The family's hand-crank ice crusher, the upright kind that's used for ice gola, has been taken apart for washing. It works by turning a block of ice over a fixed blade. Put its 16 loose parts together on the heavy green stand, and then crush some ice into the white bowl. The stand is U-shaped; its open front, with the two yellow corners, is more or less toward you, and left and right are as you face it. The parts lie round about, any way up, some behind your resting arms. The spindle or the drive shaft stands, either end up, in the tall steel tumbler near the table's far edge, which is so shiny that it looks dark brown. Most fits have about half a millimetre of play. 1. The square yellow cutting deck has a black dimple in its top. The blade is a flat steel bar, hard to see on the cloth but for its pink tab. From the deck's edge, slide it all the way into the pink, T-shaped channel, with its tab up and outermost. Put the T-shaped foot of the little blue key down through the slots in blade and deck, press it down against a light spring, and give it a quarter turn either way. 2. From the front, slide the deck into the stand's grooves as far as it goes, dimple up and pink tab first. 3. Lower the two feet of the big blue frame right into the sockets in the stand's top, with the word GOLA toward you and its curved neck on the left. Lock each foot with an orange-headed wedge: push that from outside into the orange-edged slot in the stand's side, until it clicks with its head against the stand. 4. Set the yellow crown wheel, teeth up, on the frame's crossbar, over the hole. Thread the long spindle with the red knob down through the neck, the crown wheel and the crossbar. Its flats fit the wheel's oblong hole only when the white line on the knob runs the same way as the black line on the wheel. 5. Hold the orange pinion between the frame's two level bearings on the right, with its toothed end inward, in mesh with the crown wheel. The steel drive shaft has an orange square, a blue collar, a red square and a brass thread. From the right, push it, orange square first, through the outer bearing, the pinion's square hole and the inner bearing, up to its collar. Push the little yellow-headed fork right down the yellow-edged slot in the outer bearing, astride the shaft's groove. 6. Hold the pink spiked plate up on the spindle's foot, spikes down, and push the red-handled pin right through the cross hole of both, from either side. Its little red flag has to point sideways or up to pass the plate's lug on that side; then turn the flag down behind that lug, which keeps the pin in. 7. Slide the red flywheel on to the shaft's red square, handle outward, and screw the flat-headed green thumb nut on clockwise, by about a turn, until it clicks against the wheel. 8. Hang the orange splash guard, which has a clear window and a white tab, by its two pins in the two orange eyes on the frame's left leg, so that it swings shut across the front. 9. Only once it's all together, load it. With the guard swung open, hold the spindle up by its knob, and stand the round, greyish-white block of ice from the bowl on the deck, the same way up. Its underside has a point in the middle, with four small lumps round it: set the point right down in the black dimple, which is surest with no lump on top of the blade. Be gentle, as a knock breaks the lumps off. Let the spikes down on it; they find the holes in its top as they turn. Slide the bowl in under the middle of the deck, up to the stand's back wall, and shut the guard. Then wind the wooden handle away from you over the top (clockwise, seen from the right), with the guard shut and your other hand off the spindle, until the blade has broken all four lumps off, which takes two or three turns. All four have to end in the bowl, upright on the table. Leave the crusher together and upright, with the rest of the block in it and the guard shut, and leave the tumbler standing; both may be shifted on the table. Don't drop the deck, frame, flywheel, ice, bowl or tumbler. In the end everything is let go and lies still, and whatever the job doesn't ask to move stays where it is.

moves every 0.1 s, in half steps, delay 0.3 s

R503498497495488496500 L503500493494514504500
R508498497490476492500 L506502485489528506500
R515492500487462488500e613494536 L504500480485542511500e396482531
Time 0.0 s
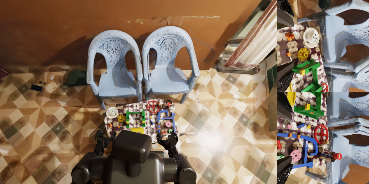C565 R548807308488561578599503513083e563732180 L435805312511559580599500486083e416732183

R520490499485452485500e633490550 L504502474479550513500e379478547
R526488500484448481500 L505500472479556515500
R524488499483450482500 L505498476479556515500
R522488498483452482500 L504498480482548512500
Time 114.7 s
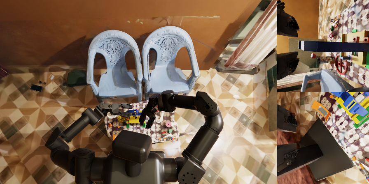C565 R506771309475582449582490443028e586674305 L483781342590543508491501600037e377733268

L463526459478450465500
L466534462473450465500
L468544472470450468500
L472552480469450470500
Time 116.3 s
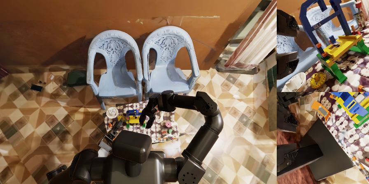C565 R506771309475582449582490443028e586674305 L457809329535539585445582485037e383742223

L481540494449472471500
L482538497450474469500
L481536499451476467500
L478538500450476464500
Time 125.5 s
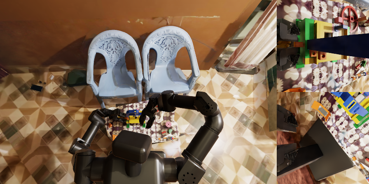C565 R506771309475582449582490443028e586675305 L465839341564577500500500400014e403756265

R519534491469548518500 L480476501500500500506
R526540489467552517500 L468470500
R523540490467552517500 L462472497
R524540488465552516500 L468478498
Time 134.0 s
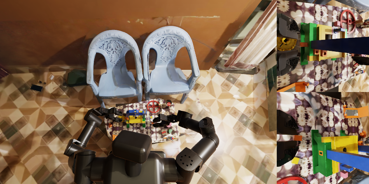C565 R527840335434575499500502600014e598725287 L458832342564576500500500400028e398754263

R491500505
R485500500
R489500500
R493498501
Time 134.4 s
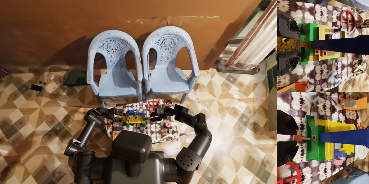C565 R523839343435576499499501600014e591727292 L458832342564576500500500400028e398754263

hold
hold
hold
hold
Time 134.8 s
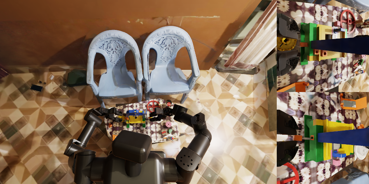C565 R522839343435576499499501600014e590727293 L458832342564576500500500400028e398754263

R498498499501494498490
R496498498503490499490
R494500500504490500490
R496502498503492499490
R495502496
R490500498
R488500497
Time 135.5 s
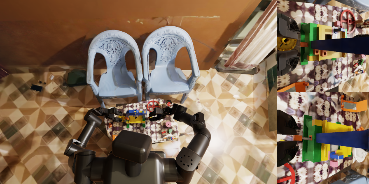C565 R521839343435576497494499600014e589727294 L458832342564576500500500400028e398754263

R486500498
R489500500
R487500501
R485498500
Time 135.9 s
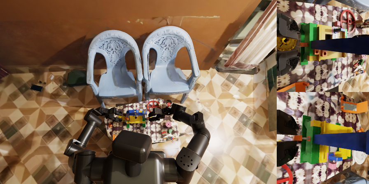C565 R519839342435576496492499600014e588727294 L458832342564576500500500400028e398754263

R485498500
R485498500
R483498499
R485498500
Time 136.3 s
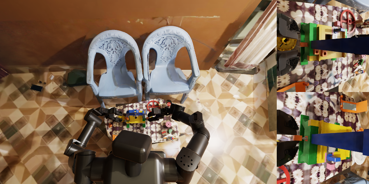C565 R517839342436577496492499600014e587728295 L458832342564576500500500400028e398754263

R485498500
R483498499
R485498500
R489500500
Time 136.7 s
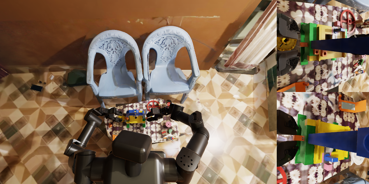C565 R515839342436576496492499600014e587728295 L458832342564576500500500400028e398754263

R500500500
hold
hold
hold
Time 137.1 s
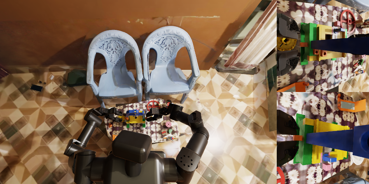C565 R514839342436577496492499600014e586728296 L458832342564576500500500400028e398754263

hold
R498500499500500500516 L495504502501512507500
R500500500500500500516 L491508505504526512500
R508488501500500500514 L486512514507540520508
R519478501500500500506 L482514517509548525508
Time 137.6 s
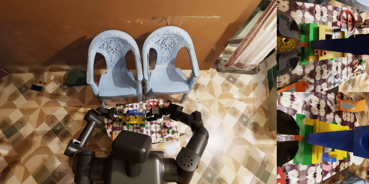C565 R514839342436576496492499600015e587727295 L458832341563577498497500400028e398753265

R530470501 L487512521511552526511
R530470500 L492512518510554523507
R524476499 L495512517509546521508
R518482499 L496510516508540518505
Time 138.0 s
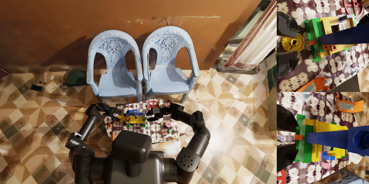C565 R516836343435576496492498600028e589726295 L454835343549586487471502404034e400751274

R510492497 L501508509505530513505
R507500499 L501504507503520510500
R503502497 L506502502500510504500
R503504497 L508500501
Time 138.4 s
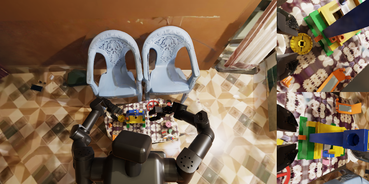C565 R520831343435576496492498600028e593722294 L451837346531593479443501418042e405747285

R503502497 L510502497
R503502497 L510502497
R503504497 L510500497
R504504500 L510500497
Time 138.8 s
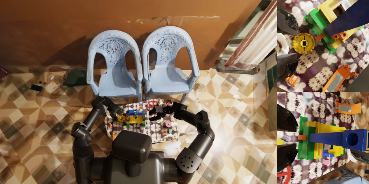C565 R520831343435576496492498600028e593722294 L450837347526594478438499422044e407745288

R504504500 L510500497
R503502497 L509502499
R502502496 L509502499
R502502496 L507500499
R503502497 L507500499
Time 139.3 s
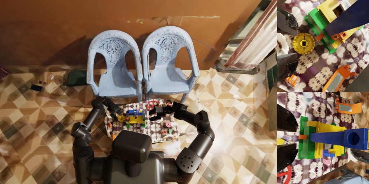C565 R520831343435576496492498600028e593722294 L450837347526594478438499422044e407745288

R503502497 L505500498
R502502496 L503502499
R502502496
hold
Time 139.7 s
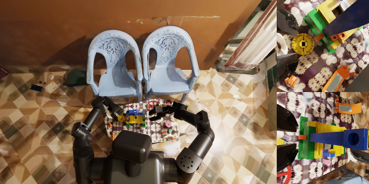C565 R520831343435576496492498600028e593722294 L451837347527594478438500422044e407745288

R504502502 L504500500
L504500500
L504500500
L504500500
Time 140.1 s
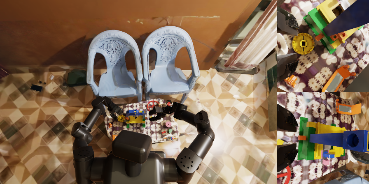C565 R520831343435576496492499600028e593722294 L450838347526594478438499422044e407745288

L504500500
L504500500
hold
hold
hold
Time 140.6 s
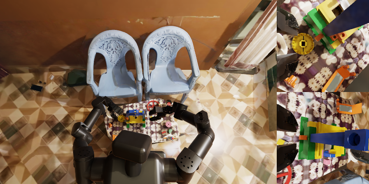C565 R520831343435576496492499600028e593722294 L451838347526594478438499422044e407746288

hold
L506514496
L511528494
L513540488
L513544488
L510534491
L505522493
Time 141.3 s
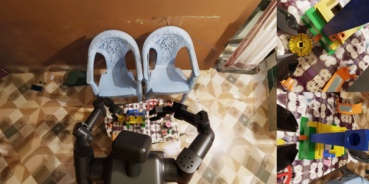C565 R520832343435576496492499600028e593722294 L453841346527594478437500422044e409746289

L501512498
L501510498
L500504500501502498460
L500502500501502498460
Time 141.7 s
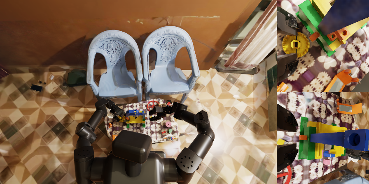C565 R520832343435576496492499600028e593722294 L455847344527594478437500422044e413747290

L497500501500500500465
L499500502500498500480
L499500502500498500480
L498500499500500500480
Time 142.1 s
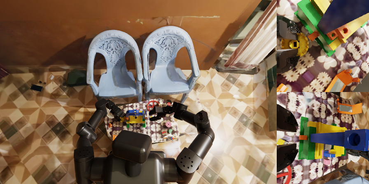C565 R520832343435576496492499600028e593722294 L455848344527594478437500423022e414747290

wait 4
R493490484491512505500 L497480501
R488480471484526513500 L497460501
R483468456476540522500 L495436502
R477462445472546527500 L491426501
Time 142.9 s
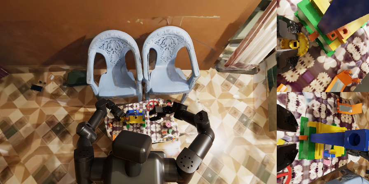C565 R520831343435576496494500600028e594722293 L455847344527594478437500423022e413747290

R475460440471548529500 L494430498
R473458439470548531500 L500440494
R473458439468550530500 L498460480500500494490
R473458439468550530500 L494476472500500494490
